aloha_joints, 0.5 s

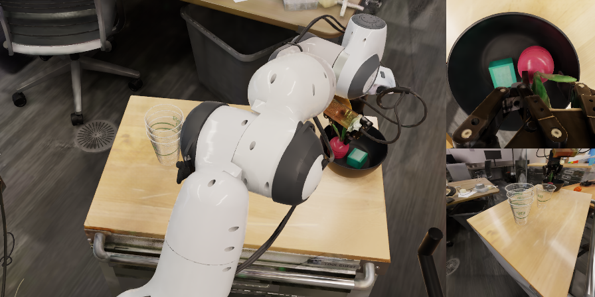R joints -20 30 -7 -90 4 120 14, 627 -293 75, 0 -1 -100, 67 74 0, 42. Camera -281 -107 1033, 65 8 -75, 12 -99 0
[-0.341, 0.522, -0.119, -1.564, 0.067, 2.099, 0.244, 0.48]

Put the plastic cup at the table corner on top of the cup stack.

[-0.327, 0.408, -0.122, -1.478, 0.054, 1.896, 0.270, 0.42]
